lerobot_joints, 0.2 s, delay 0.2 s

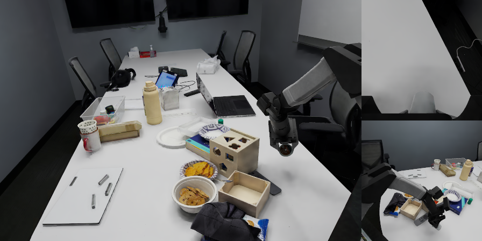R joints -24 128 83 -22 32 30, 382 -251 101, 8 -62 -78, -89 -40 22, 43. Camera 82 549 618, 67 -61 -42, -70 -71 -8
{"j1.pos": -24.4, "j2.pos": 127.7, "j3.pos": 82.6, "j4.pos": -22.0, "j5.pos": 32.0, "j6.pos": 30.2, "grip.pos": 58}

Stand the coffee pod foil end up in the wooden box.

{"j1.pos": -17.5, "j2.pos": 120.4, "j3.pos": 87.3, "j4.pos": -50.6, "j5.pos": 17.2, "j6.pos": 59.3, "grip.pos": 49}
